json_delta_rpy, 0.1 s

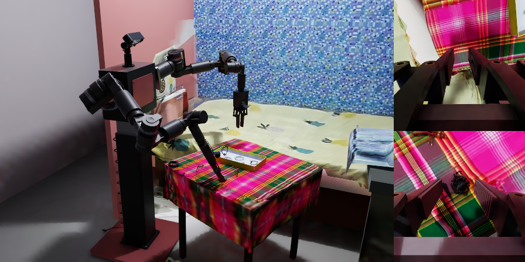R 506 -149 21, 38 23 -90, 53 -85 0, 52. L 482 358 132, 1 0 -100, -57 -82 0, 24. Camera 930 -1681 847, -32 88 -34, 94 34 0

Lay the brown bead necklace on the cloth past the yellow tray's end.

{"right": {"position": {"x": -0.3, "y": 0.2, "z": -0.1}, "rotation": {"roll": 0.0, "pitch": 0.4, "yaw": -0.1}, "grip": 0.56}, "left": {"grip": 0.29}}
